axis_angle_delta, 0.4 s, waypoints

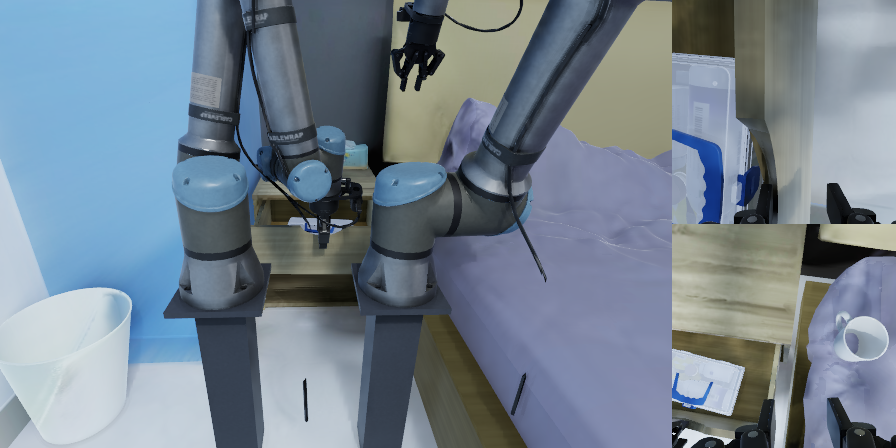R 417 -261 349, 38 3 -92, 17 -99 4, 38. L 298 -30 -48, 30 0 -95, -95 -1 -30, 40. Camera -563 -1 375, 91 -7 -40, -6 -100 3

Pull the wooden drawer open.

right position: 4.4 -4.1 -8.8; rotation: -0.33 0.53 0.78 14.9; gripper: 3.8
left position: -7.2 -0.1 0.6; rotation: -0.03 1.00 0.01 9.4; gripper: 3.9
